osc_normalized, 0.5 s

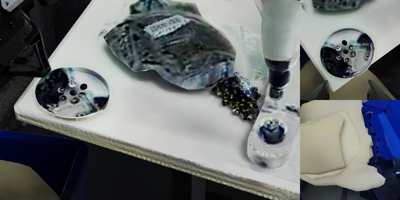R 274 -269 319, 47 0 -88, 1 -100 0, 98. L 330 500 89, 50 -14 -85, -26 -97 1, 39. Camera -97 -106 751, 50 49 -71, 68 -73 -3

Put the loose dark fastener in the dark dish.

done
